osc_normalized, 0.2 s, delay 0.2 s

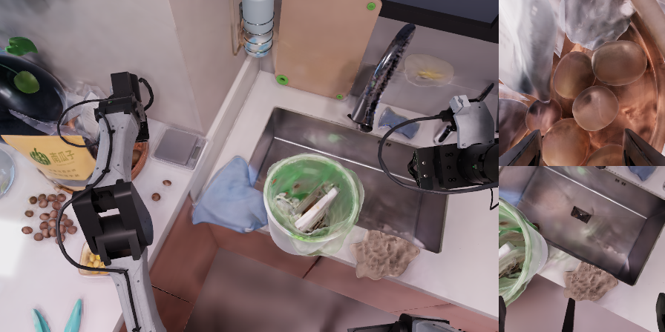R 283 -295 315, 45 -1 -89, 2 -100 2, 98. L 565 365 85, 33 44 -84, 22 -90 -39, 53. Camera 54 56 842, 45 -3 -89, -10 -99 -2

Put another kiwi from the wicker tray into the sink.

[0.000, 0.000, 0.000, 0.000, 0.000, 0.000, -1.00, 0.016, 0.016, -0.022, 0.000, -0.009, -0.003, -0.07]
